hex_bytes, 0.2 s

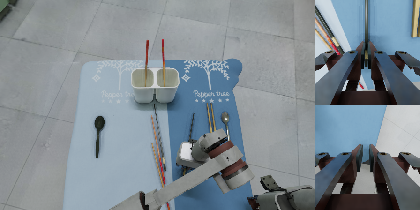R 288 645 -4, 0 100 0, 97 0 24, 12. L 107 686 92, -1 100 -1, 98 1 -22, 5. Camera 718, 3 92 40, 100 -3 0

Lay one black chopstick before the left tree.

800800800800800800D9177171A6F67EF8147BBFFF
